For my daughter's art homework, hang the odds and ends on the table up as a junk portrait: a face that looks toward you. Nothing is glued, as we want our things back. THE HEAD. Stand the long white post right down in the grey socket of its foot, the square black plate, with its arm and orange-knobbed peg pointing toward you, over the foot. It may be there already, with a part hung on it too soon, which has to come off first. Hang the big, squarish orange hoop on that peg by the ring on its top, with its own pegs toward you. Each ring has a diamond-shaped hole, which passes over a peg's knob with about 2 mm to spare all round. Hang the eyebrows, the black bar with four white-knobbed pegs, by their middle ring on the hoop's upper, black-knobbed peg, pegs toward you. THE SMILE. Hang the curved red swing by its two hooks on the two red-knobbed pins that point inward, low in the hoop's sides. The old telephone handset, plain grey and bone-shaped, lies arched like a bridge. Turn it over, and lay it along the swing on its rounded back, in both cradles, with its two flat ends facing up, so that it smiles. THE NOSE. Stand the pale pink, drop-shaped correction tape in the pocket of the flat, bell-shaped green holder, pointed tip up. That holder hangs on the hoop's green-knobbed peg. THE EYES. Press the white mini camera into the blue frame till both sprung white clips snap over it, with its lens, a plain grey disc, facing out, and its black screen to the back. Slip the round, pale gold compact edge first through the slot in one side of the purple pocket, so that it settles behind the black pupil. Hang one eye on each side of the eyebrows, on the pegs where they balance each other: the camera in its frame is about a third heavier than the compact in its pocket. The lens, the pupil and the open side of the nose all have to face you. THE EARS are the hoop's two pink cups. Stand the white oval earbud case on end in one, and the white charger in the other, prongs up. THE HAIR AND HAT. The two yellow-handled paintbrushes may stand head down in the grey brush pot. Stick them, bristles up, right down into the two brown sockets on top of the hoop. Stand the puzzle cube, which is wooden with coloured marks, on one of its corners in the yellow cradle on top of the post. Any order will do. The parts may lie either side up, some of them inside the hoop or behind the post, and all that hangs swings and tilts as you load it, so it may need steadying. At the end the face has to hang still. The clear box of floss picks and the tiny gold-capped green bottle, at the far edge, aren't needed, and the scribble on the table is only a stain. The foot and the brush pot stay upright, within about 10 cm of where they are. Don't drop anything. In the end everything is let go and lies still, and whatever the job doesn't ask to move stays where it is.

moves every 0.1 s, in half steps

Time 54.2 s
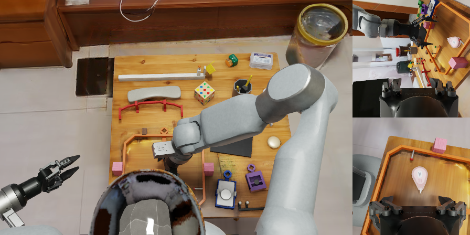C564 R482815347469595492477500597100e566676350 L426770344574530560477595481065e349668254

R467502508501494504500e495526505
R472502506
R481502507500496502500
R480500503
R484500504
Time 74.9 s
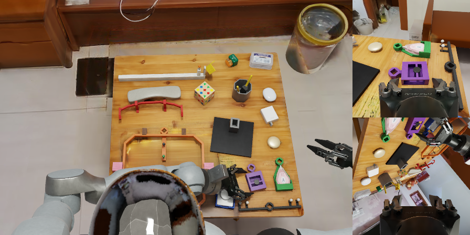C564 R600774361423533555437444445061e629673278 L562828345575564517523499403076e419755316

L508510503e512492515
L506506501e509488519
L503502504
L500502502
hold
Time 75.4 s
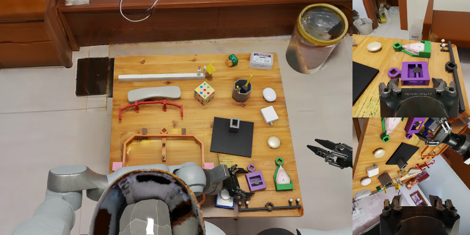C564 R600774361423533555437444445061e629673278 L563829345575564517522499403076e420754318

hold
L500500502500498500460
L501502504500498502460
L500502502500498500460
L500500500500500500460
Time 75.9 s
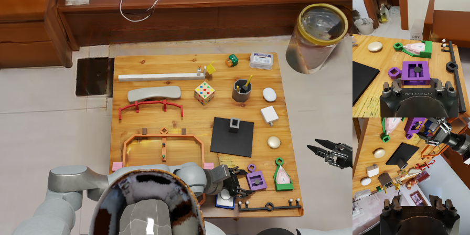C564 R600774361423533555437444445061e629673278 L563829345575564518523500403063e420754318

L500500500500500500460
L500500502500500500460
L498502502
L498478502
L498456502
L488440502506506503490
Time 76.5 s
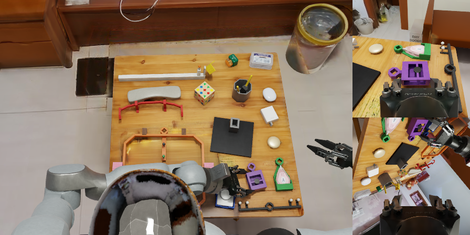C564 R600774361423533555437444445061e629673278 L562824345574565517522500402063e419752320

L473440497513514506490
L459452497519520510490
L451464492524526513490e463434553
L451470494526528515490e467426559
L453472498526528515490
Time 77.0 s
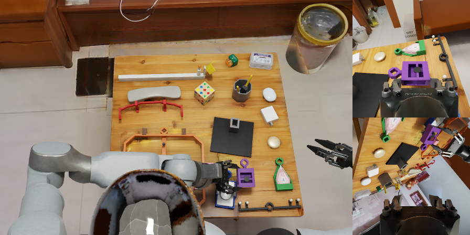C564 R600774361423533555437444445061e629673278 L551814345570570516501521402063e410738331

L457476498524528515490
L460480501524526515490
L462480503526526515490
L462484503526526515490e500420544
L464484505524526515490e506414546
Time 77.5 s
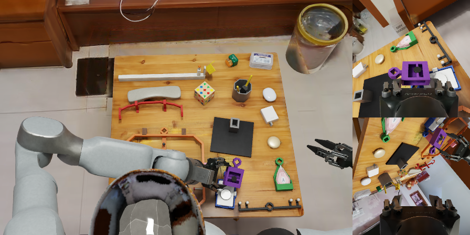C564 R600774361423533555437444445061e629673278 L540810346563576516474541412063e407721340

L467484506526528517490
L468486504526528517490
L466490504524526517490
L464490505524526515490
L466490504524528515490
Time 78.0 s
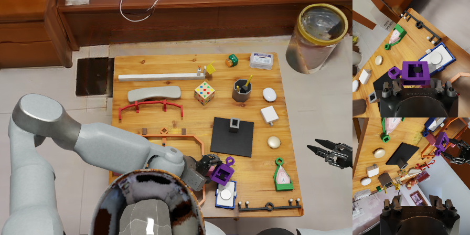C564 R600774361423533555437444445061e629673278 L532807348557580520451552431063e409706347

L464494503524528517490e521428519
L464492503524526517490e524430517
L462494503524528517490
L460496501522528517490
L458496501522526517490
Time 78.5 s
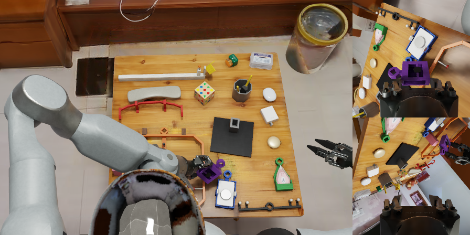C564 R600774361423533555437444445061e629673278 L520806350549584525426555461063e414688351

L458496499524526517490
L458498499524528517490
L455500498522528517490e506470499
L454500500522526517490e500478498
L454502500522526517490
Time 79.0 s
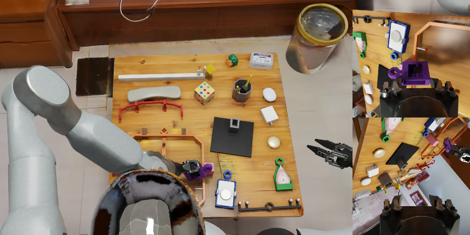C564 R600774361423533555437444445061e629673278 L509805351543584533412547493063e418678351

L454502500522528517490
L454504500522528517490e504484499
L452506502522526517490e496496499
L454508500520524518490
L458510501520526518490
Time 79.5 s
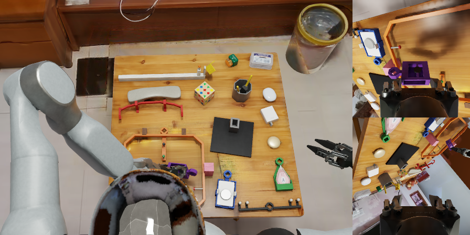C564 R600774361423533555437444445061e629673278 L497807352539583540408531524063e422673351

L460510505522528515490e504502501
L459514509522528517490e490518501
L461520507520526516490
L471524512522528515490
L472528518522528515490e513524504
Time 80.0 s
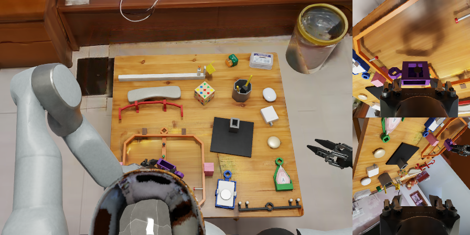C564 R600774361423533555437444445061e629673278 L489811355539579547416510553063e425674352

L482530516515520510490e496532503
L486530514509512507490
L495524511507508505490
L497518508506506503490e472532500
L500516502e449538497
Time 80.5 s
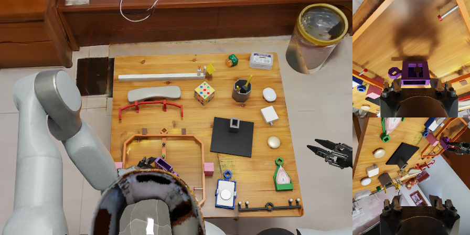C564 R600774361423533555437444445061e629673278 L486817358539578549422500562063e423681352

L498514502
L506510501
L504510501e457528492
L504510499e444536489
L502510502
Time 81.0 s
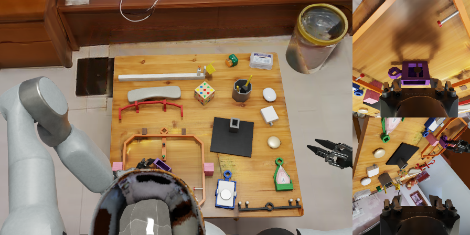C564 R600774361423533555437444445061e629673278 L485820358539578549421500562063e414688351

L506506501
L504502501e471516492
Le471514492
hold
hold
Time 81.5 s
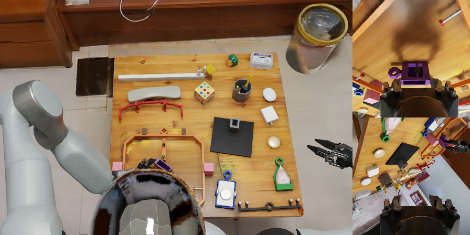C564 R600774361423533555437444445061e629673278 L486820358540577550421501562063e410690350

hold
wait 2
L500500500500502500516
L500500500500502500516
L500500500500500500514e473512491
L498498500500500500505e473512491
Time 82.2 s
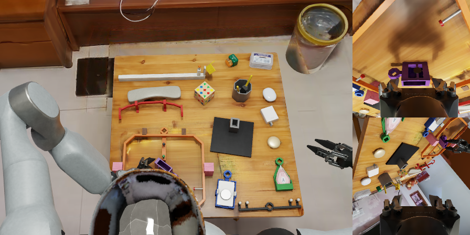C564 R600774361423533555437444445061e629673278 L486820358540577549422500563077e408691349

hold
L504496501
L504496501
L504496501
hold
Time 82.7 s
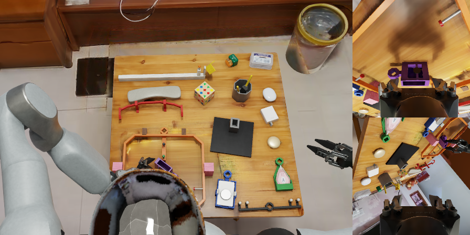C564 R600774361423533555437444445061e629674278 L486820358540577549422501562077e406692348

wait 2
R497518506503496494507 L492484489
R496534513506492487507 L483468478
R497552521510490481505 L476466469496496499500e443490479
R497566525509488477500e498532533 L476470467490492497500e428498471
R494546515504490483500e497522523 L485482476492494497500
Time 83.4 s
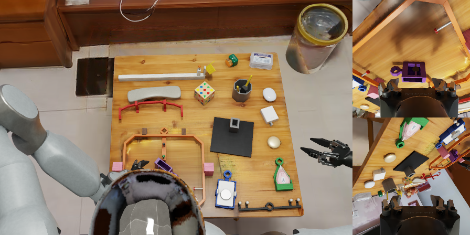C564 R598785365424541551435457437068e629679282 L481813353539579548420504560077e396689344

R496544517506490483500 L492490483487490492500
R495560523511488478500 L486498484478480489500
R494548515506490483500 L487498492485484492500e450508470
R495548511504490483500e495522521 L487490492485486490500e441504461
R497556521507488479500e493528523 L480488486476480485500
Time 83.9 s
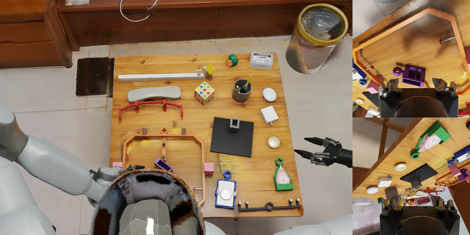C564 R598798369427551546436473428068e627683292 L478812349540582540413521545077e383688336

R493556525510488481500 L475478493475476481500
R493552521508488481500 L472472500477476481500
R496550515506490481500e492524519 L464464503479476481500
R496546515506490483500e497528506 L460456505481476478500
R498534514507494489500 L454452506485478478500e417482392
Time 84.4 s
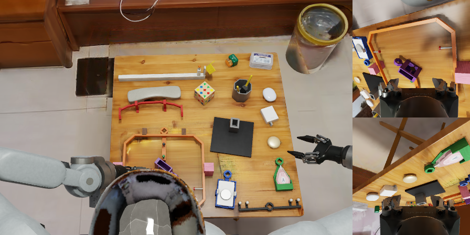C564 R596810374432559543440489421068e625689298 L469803349549581533413544520077e364683318

R498528512505494491500 L448452505487478479500e422488379
R497520508503494492500 L460462505490482485500
R499516506503496494500e504516487 L464462505492486487500
R499516504503498494500e508518481 L456456502492486485500
R503514508503500496500 L448450503494482483500
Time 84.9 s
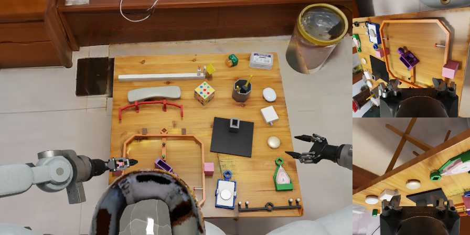C564 R596815376434562543442495418068e624692299 L459793350555577533418557504077e351681292

R499508504 L468468502496488488500
R499508504502498498500 L470470500497490490500
R499508504501498496500e504514485 L459456497496488488500
R499510504e506516481 L450448503498486488500
R501504506502500500500 L470462504499490492500
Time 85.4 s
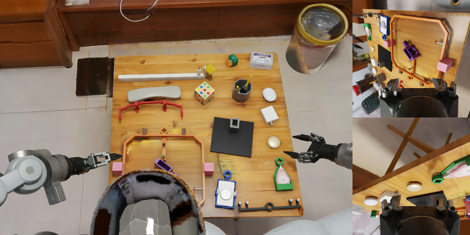C564 R596818377435563542444497417068e624695298 L448781350559571538425566493077e347690258

R502506502 L468462502501490492500
R500506502501498496500 L461452493501490490500
R498506502e504508487 L451448496501488490500e522510406
R494502503e506510483 L469464498499492494500e512490454
L467464494499494496500
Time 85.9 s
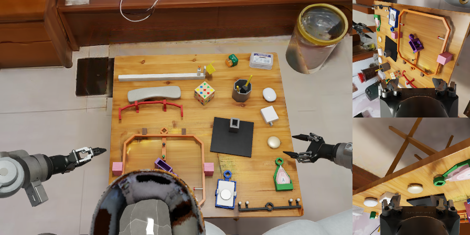C564 R595819378436564542445499417068e625697296 L439770349561567542431571487077e351693239

R500502500 L462454487501492494500
R502502500500500498500 L456450490501490494500
R502502500 L471466492501494496500e513472462
Re504508487 L475470493502494498500e509460473
Re504510483 L478474487500496498500
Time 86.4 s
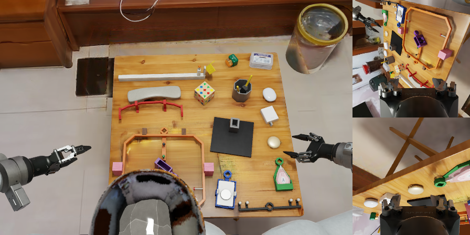C564 R596819378437565542445500417068e625697295 L431759347562563547436575484077e356691226

L482474488500496498500
L485478492e510472481
L487484494500498498500e505462489
R497502496 L489488493
L489492495500496500500
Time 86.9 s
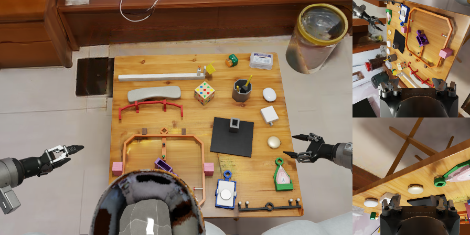C564 R596819378436565542445499417068e625698294 L427754345562562548437576483077e358686221

Re502510488 L492494497
Re504510485 L493494495e500462500
L493494495500498498500e500454502
L493496495
L494496497
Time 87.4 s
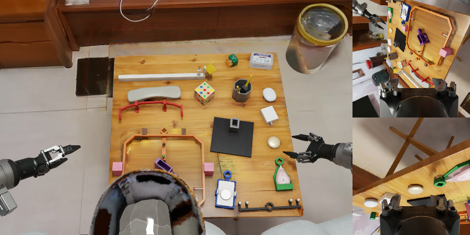C564 R596819378437565542444500417068e626699293 L426752344562561550438577482077e359681220

L496498499
Le499482504
L498504498e499482504
L498504498
hold
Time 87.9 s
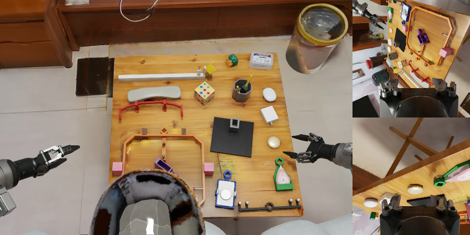C564 R595819378437565542445500417068e625700293 L426751344562561550438577482077e359679220

hold
R489512508502494500500
R476524517502488500500
R471530522500488500500
R477524523500490500500
R484520516500494500500
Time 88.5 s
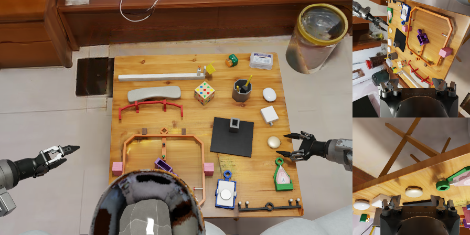C564 R590825381433565536452499412068e622705300 L426752344562561550438577482077e359679220

R492512513e494524499
R491510509e499522492
R491508511
R493510509
R491510507
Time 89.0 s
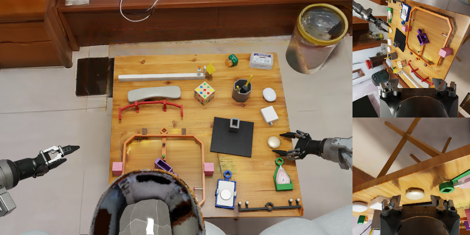C564 R588827382433564536452499412068e621709300 L426752344562561550438577482077e359679220

R493508507
R493508509
R491508509502498500500e497518494
R493506509e497518492
R497502506
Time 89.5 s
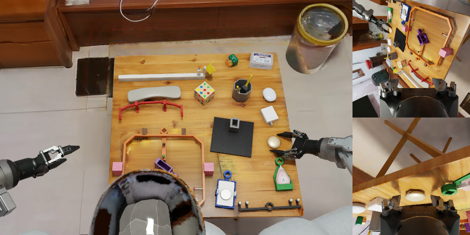C564 R586829383432564536453500412068e620712300 L426752344562561550438577482077e359679220

R499500504
hold
hold
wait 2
R498500502500500500460
R500500502500500500460
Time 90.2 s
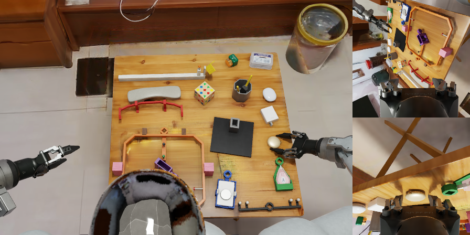C564 R586829384432564536453500412057e620712300 L426752344562561550438577482077e359679220

R500500502500500500460
R500500502500500500460
R500500502500500500460
R500500502500500500460
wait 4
R500478500
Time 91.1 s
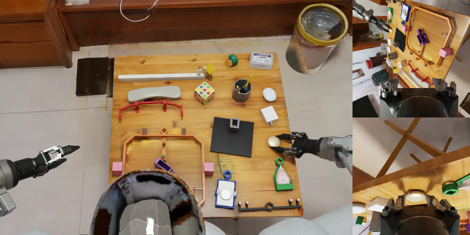C564 R585829384432565535453500412046e620711299 L426752344562561550438577482077e359679220

R500458500
R488448498496506499490
R473454493488512498490
R446466487480516499490
R433478484476520499490
